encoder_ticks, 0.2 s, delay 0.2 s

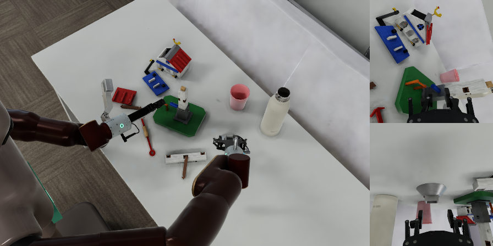R joints 91 31 -125 -57 -90 -9 -27, 620 -141 69, 44 55 -71, -78 62 0, 51. L joints -15 20 50 -102 -76 -39 46, 510 91 94, 96 4 -28, 27 -43 86, 25. Camera 154 -519 1218, 30 39 -87, 80 -60 0
3085,2403,624,1401,1021,1942,1739,51,1880,2279,2620,886,1188,1605,2567,25

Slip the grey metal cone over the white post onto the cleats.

3065,2386,621,1444,1018,1950,1718,52,1883,2360,2656,891,1219,1649,2474,26
